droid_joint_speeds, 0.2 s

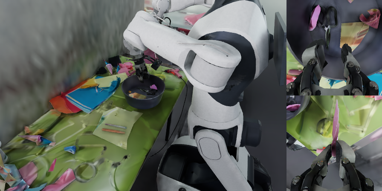R joints 47 -27 -42 -99 15 -18 70, 423 -312 232, 11 21 -97, 73 -67 -7, 8. L joints -18 -106 40 -55 105 -48 57, 373 -79 110, -24 0 -97, -2 100 0, 30. Camera -15 737 729, 33 -70 -64, -90 -43 0

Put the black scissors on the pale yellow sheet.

[0.00, 0.00, 0.00, 0.00, 0.00, 0.00, 0.00, 1.00, 0.00, 0.00, 0.01, 0.01, 0.01, 0.01, 0.01, 0.74]
